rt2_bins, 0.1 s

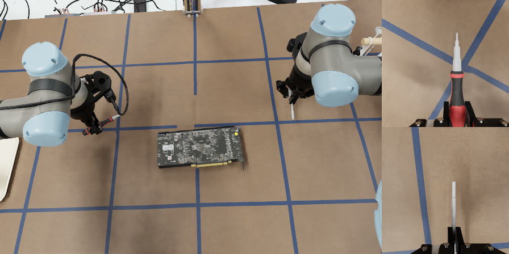R 604 -292 53, 1 0 -100, -8 -100 0, 5. L 542 285 54, 0 -1 -100, -87 -50 0, 20. Camera 180 -19 810, 42 3 -91, -2 -100 -5

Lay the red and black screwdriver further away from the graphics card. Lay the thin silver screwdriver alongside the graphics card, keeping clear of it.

0 114 128 128 128 128 128 255 128 137 128 128 128 128 254
